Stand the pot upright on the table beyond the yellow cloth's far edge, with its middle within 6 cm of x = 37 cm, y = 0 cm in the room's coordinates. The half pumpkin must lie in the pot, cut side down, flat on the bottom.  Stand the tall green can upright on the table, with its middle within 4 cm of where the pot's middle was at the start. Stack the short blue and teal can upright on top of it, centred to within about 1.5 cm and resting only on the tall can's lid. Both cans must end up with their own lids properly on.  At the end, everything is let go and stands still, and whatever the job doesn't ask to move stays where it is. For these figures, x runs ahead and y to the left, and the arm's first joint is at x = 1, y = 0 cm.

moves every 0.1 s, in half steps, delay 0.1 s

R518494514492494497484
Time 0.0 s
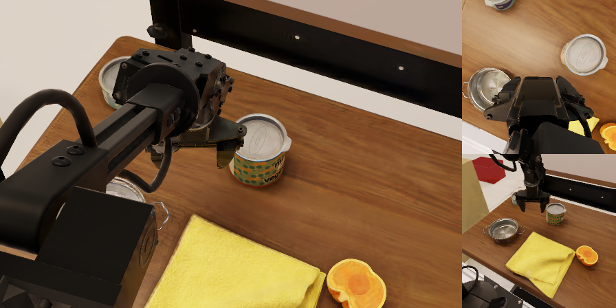C556 R491634340493598521400494494049

R531496524481486494484
R542496533475482491491
R547510528469480488500
R536518520477486491500
R521524512483490494500
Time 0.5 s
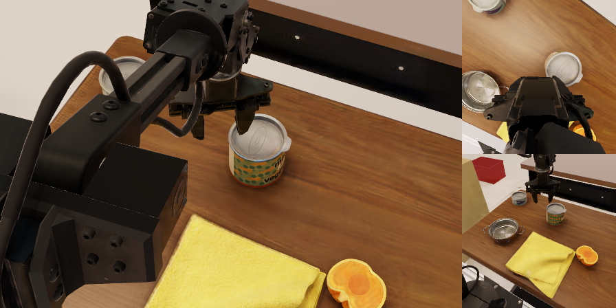C556 R499631348498600509401500484034

R508526501486494496500
R502522496490496499500
R499516494492496499500
R501512494494496497500
R499510494494496497500
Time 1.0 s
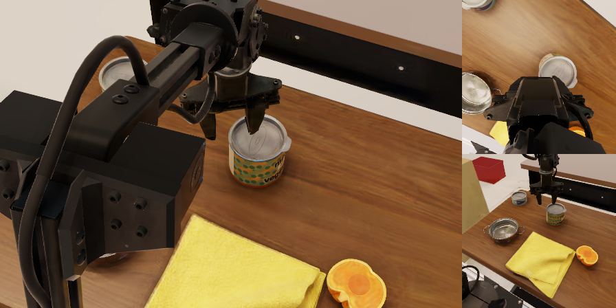C556 R501633349499600505402500483034

R499508494494496499500
R498508496494496499500
R498508496494496499500
R498506496
R496504498
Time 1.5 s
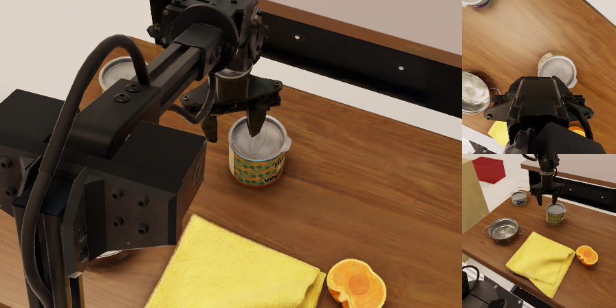C556 R501634349499600504402500482034

hold
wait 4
R500506498
R501510494
R500510496
R500514496
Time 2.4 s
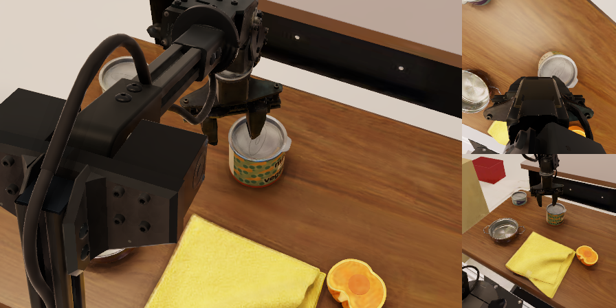C556 R501635348499600502402500481034

R502516500
R502514502
R500514502
R500516500
R500514502
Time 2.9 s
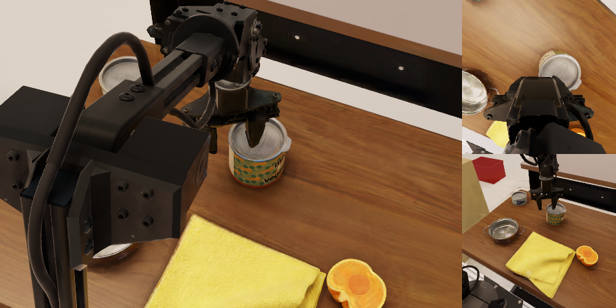C556 R501638347499600502402499481034

R500516502
R500516502
R500514502
R502514502
R500516502
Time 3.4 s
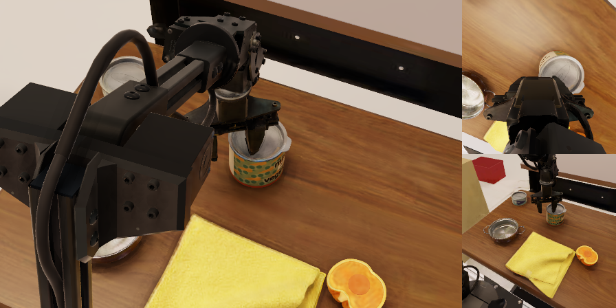C556 R501641347499600502402500481034

R500514502
R500510502
R500506502
R500504502
R500506502
R500506502
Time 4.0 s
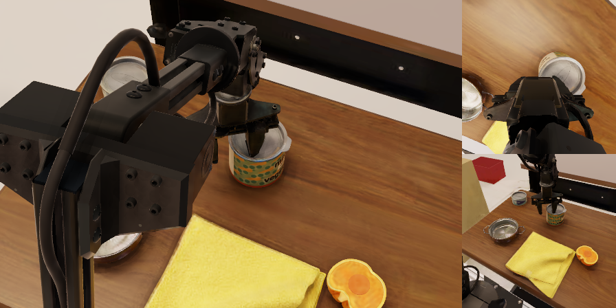C556 R501642348499600502402500481034

R500500500
R500500500
hold
hold
R500500500500486500466
R500498500500472500466
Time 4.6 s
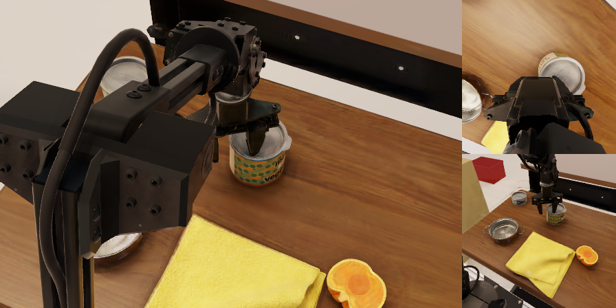C556 R502642348500600503402501479028

R498498500500472500479
R496498500498476502494
R496498498498486502494
R496500500500496502494
hold
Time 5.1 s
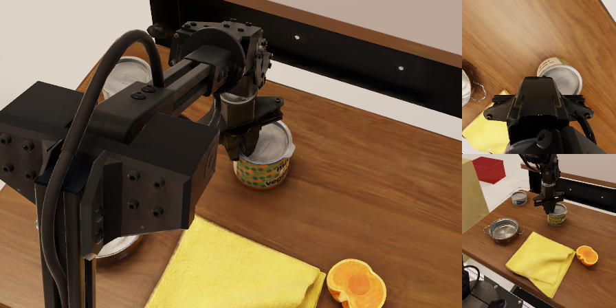C556 R503642348501600504407502462007

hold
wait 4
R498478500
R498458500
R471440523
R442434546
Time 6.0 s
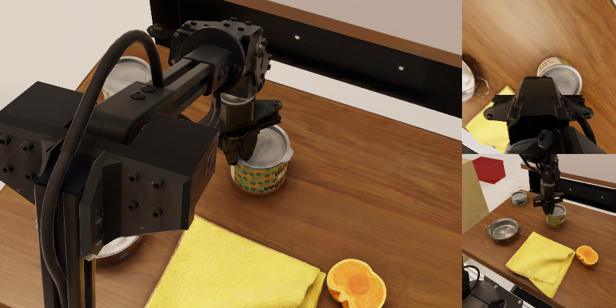C556 R501640346498600498408497462007

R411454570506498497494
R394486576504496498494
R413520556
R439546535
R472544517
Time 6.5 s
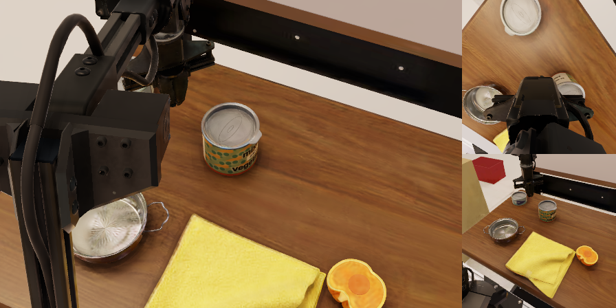C556 R484635360499600501408499460000

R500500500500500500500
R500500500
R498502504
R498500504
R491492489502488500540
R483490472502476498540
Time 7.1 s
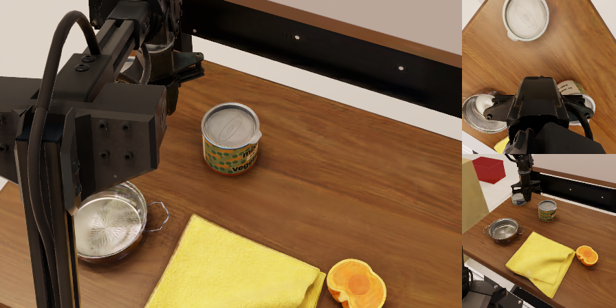C556 R482640360499600499409498459005

R471488454504454498533
R462480449510434501513
R460482443508430501500
R460484445508432499500
R467496456508448501500
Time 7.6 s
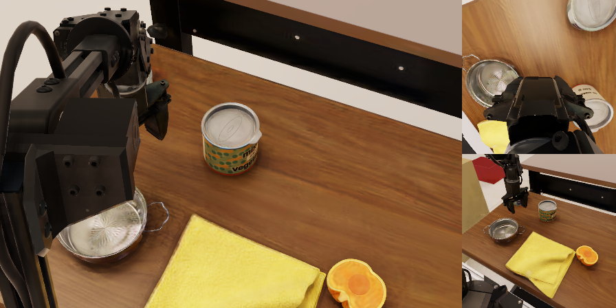C556 R475641347499600498438498422042

R474504467508462501500
R486510484506480499500
R492512497504494500500
R498508504
R500506504
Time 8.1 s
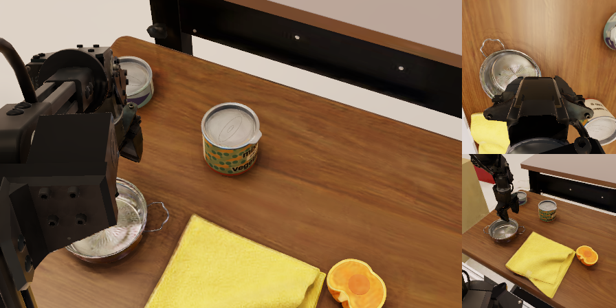C556 R471643341499600501457501410042

R500502504
R500498504
R500496504
R500498504
R500498504
R500496504
R498498504
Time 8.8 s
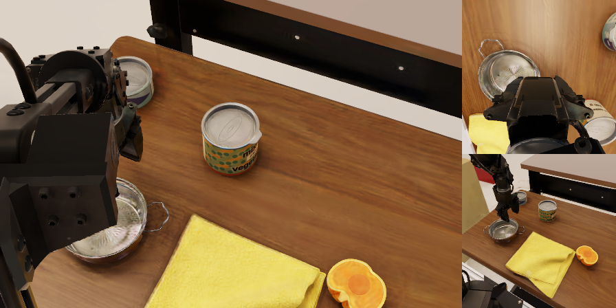C556 R471643342499600502458502409042

R498498502
R500504502
R500510502
R500512500
R500514498
R500516496
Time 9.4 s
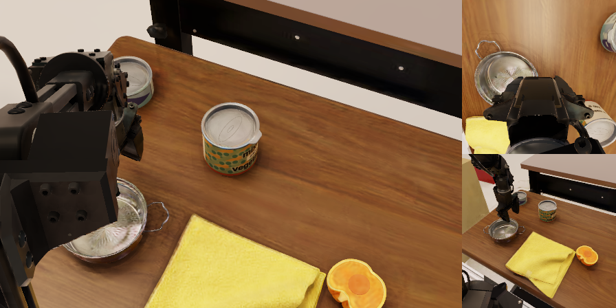C556 R471645342499600504458503409042

R500514498
R500516498
R500516498
R500516496
R500514498
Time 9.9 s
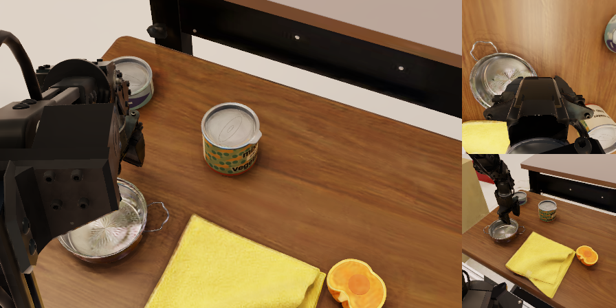C556 R471648342499600504458503409042

R502516498
R500516498
R500516496
R500516498
R502514498
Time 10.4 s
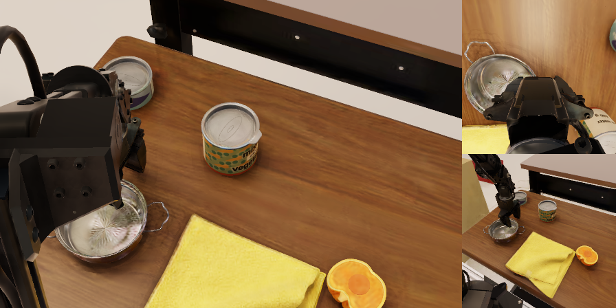C556 R471651342499600504458503409042

R500514498
R502516498
R500516496
R500516496
R502516498
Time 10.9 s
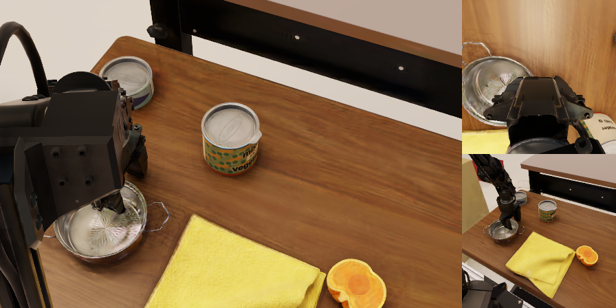C556 R471654343499600504458503409042

R500500500
R500500500
R500502498
R500500498
hold
R500502498500500500460
R500500498500500500460
R500500498500500500471
R500500500500500500490
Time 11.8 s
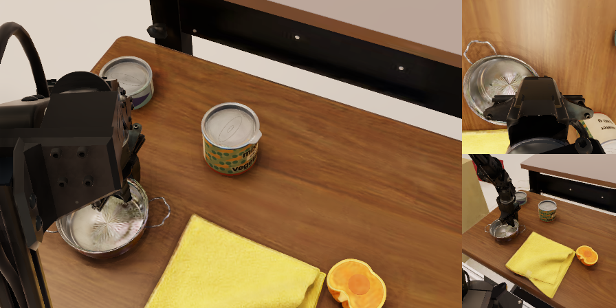C556 R471653343499600504458504409011

R500504500500500500490
R500504498498500500490
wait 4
R500486500
R500470498
R519440494502496500491
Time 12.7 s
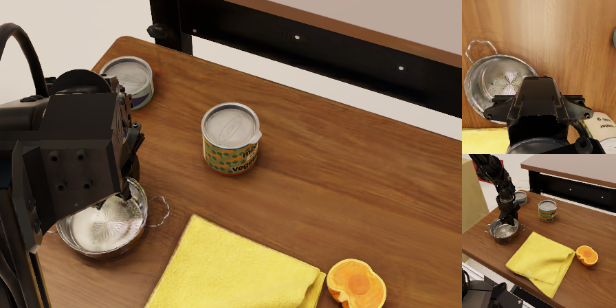C556 R471652342499600504458503409009

R536418488500492500492
R577422481504490500492
R612444471504490500492
R637470464502494500492
R642486460500494500492
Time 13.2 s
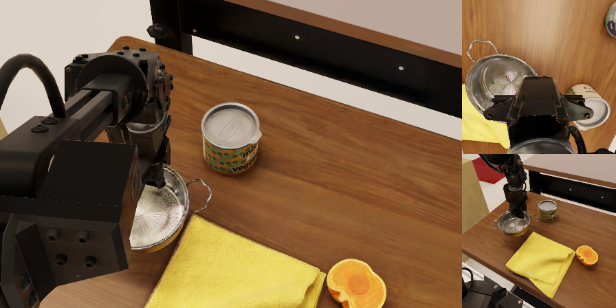C556 R484640338500600503474503403009

R641494478498494500492
R641496498498494500492
R612498537500494500492
R584506558496494502492
R556524573496492500492
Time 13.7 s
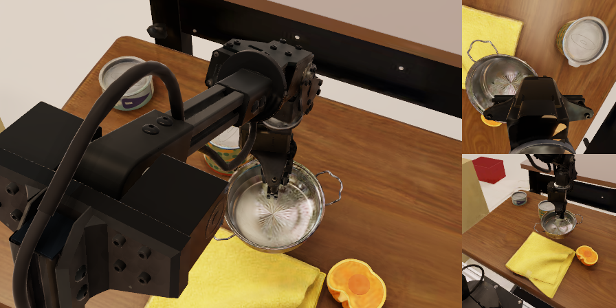C556 R514637339501600503486503401009

R542544575498492500492
R522560549496492502492
R511564525496494504492
R503550508
R501534506
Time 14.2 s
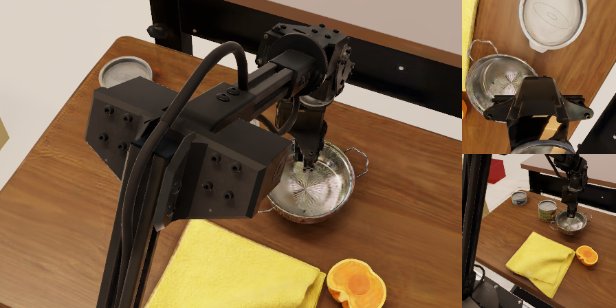C556 R522648350500600500491500400009

R500520504
R500512502
R500506504
R502500504
R501496506
R501498506
R502498504
R502498504
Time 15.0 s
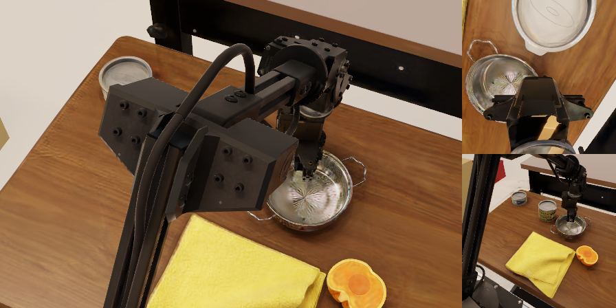C556 R522652351500600499491499400009

R502498504
hold
hold
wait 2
R500494500500498498526
R500490500500498498526
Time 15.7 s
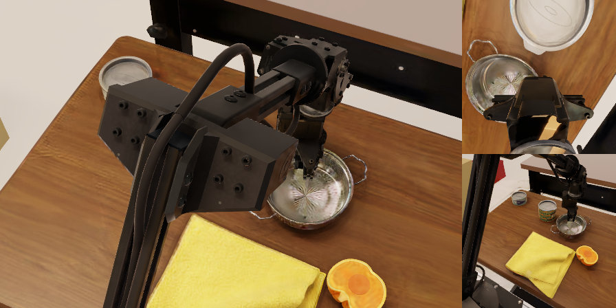C556 R522652351500600501491501400011

R498468500500500500520
R498444500
R483412504498504502500
R470386513498508500500
R432414530500510500500
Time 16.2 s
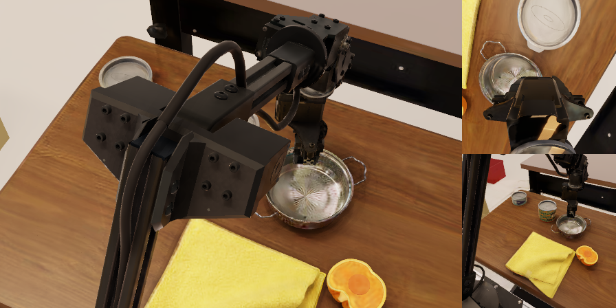C556 R520639352499600500490500401033

R398456544502510500500
R401496539
R420514529496498502500
R456522513
R480530502
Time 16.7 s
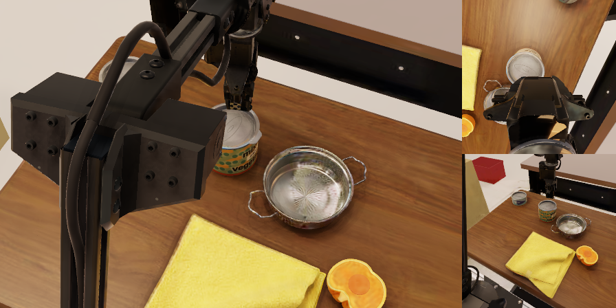C556 R503633361500600504486504401033

R494524497
R498518496496504500500
R498514496496504500500
R497510494496504502500
R499506494496504502500
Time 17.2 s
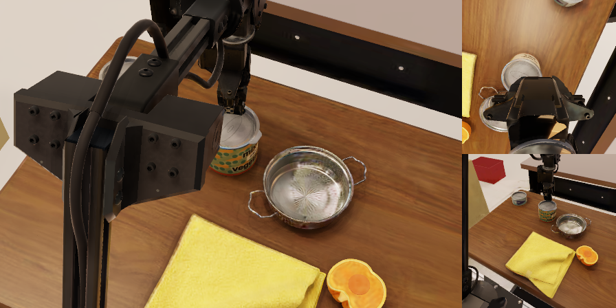C556 R502636362500600504485504401033

R499504494
R498504496
R498504496
R498504496
R498504496
R500502498
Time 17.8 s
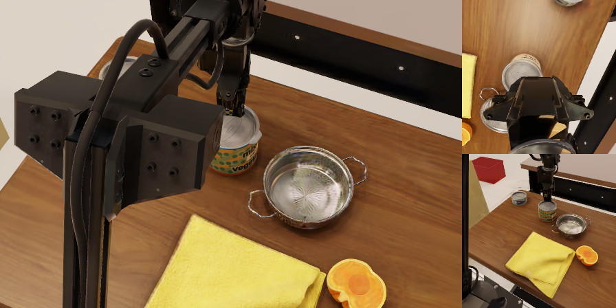C556 R502637362500600504484503401033

hold
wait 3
R498504500
R500510500
R500512500
R500516500
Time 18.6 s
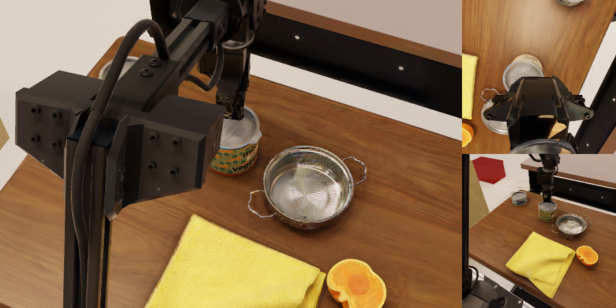C556 R502638361500600502484502401033

R500516502
R500512502
R500514502
R500516500
R502514500
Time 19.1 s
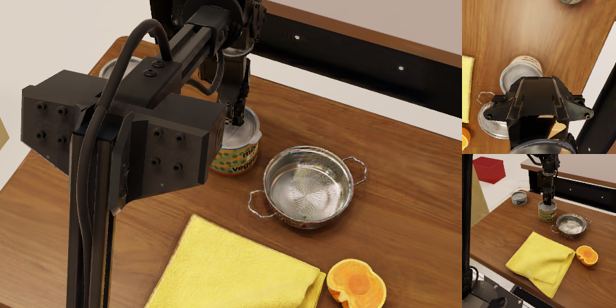C556 R502641361500600502484502401033

R500514500
R500514500
R500514500
R500500500
R500500500
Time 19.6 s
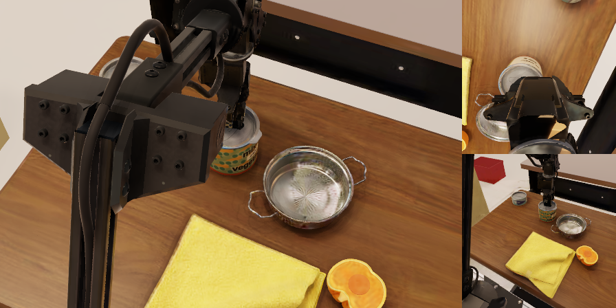C556 R502642362500600503484503401033

R498502500
hold
R500502500500500500466
R500502500500500500466
R500504498500500500479
R500502500500500500494
R500502500500500500494
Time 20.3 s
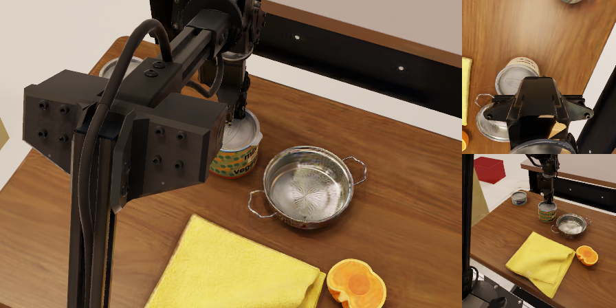C556 R502642362500600503484503401007

R500500500500500500494
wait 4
R500494500
R500486500
R498468498
R498448498
R478436483
R457424473
R425434455
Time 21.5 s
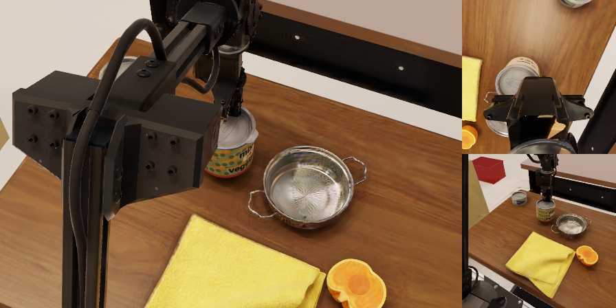C556 R499637359499600501482500402007

R403456438
R393474433504494500494
R393484437506492499494
R406504445504494498494
R417518452504494498494
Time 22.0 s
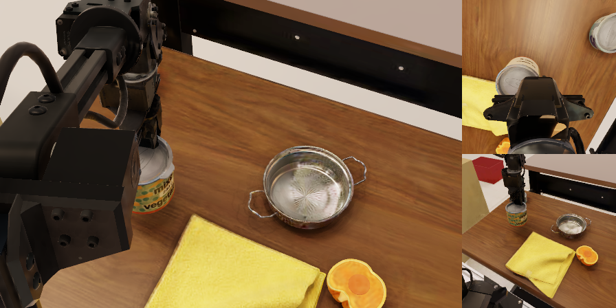C556 R477632343498600499481498402007

R447530470504494500494
R470534484504494500494
R488528497
R496522500
R498514502
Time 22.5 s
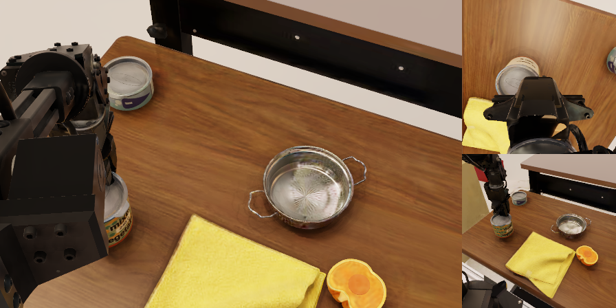C556 R467639338498600502484502401007

R500510500
hold
hold
R502498504
R500496504
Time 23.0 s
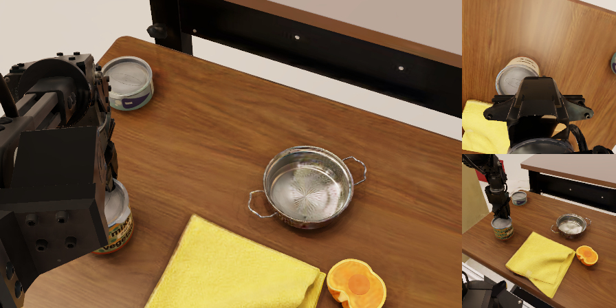C556 R467641338499600502484502401007

hold
R500498502
R500494502500500500528
R500490502500500500528
R500472502500496500521
R500454504
R500452538500482500500
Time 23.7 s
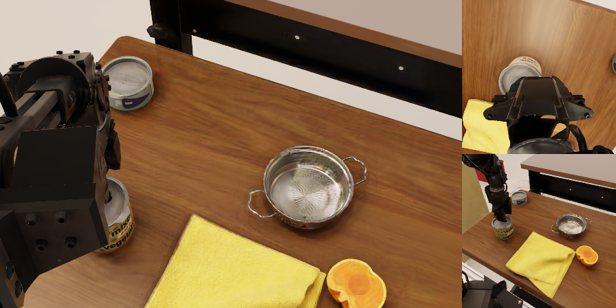C556 R467640338499600500484500401033

R498456570502470500500
R496476584500466500500
R498498582496462498500
R501506581496462498500
R501508577496462500500
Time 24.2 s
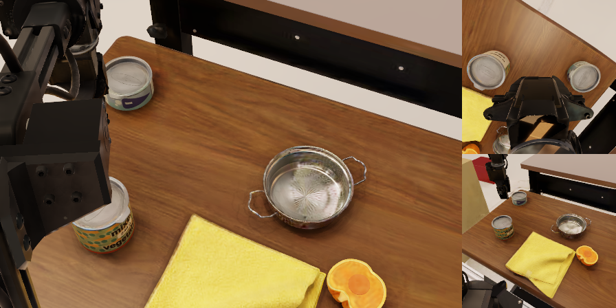C556 R465630358498600505516505401033

R502508571496464500500
R500512566494466499500
R503516563494470497500
R503520559496472498500
R506532553496474500500
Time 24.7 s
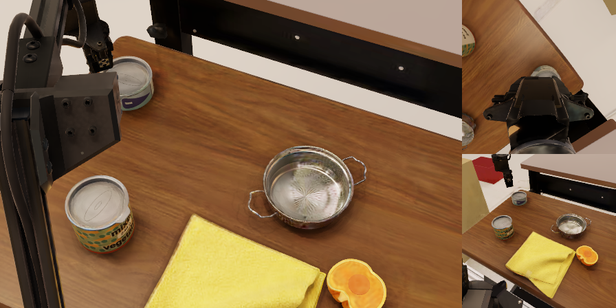C556 R463631374498600504543505410033

R508538551496478500500
R508550535494482499500
R510556521494486499500
R509546507496492500500
R510536501
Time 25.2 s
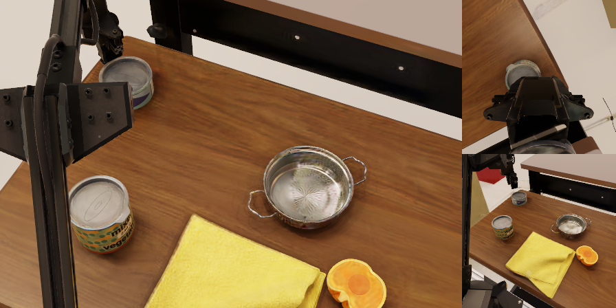C556 R463640383498600503558503419033

R508522499
R508516499
R508510499
R508508499
R508502499
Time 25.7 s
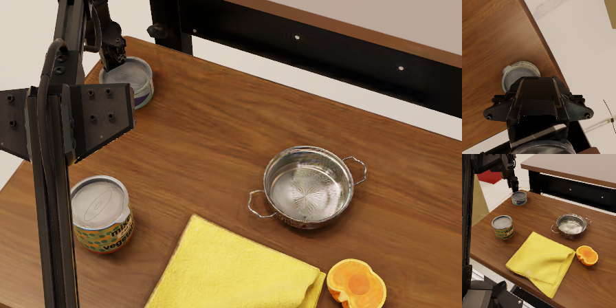C556 R463643384498600503559504419033

R508502499
R508504499
R506504501
R504502500
hold
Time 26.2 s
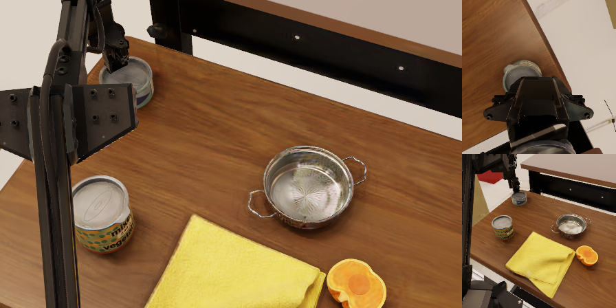C556 R464643384498600502559503419033

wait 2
R500504500
R502510500
R502508502
R502514502
R500516502
